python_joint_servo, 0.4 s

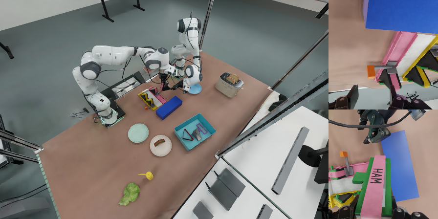R joints 102 2 -41 -107 6 110 -16, 256 -2 351, -5 6 -100, 97 -25 -6, 45. L joints -27 7 -10 -134 -42 108 -21, 225 158 168, -66 -30 -69, 24 -95 18, 48. Camera 871 -572 1204, -40 38 -83, 68 73 0
right.servo_j([1.785, 0.033, -0.712, -1.862, 0.112, 1.925, -0.271])
right.gripper.move(0.045)
left.servo_j([-0.465, 0.117, -0.176, -2.334, -0.734, 1.892, -0.359])
left.gripper.move(0.048)

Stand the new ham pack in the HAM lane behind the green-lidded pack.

right.servo_j([1.788, -0.005, -0.688, -1.951, 0.157, 1.968, -0.947])
right.gripper.move(0.005)
left.servo_j([-0.633, 0.307, -0.275, -2.251, -0.569, 1.942, -0.494])
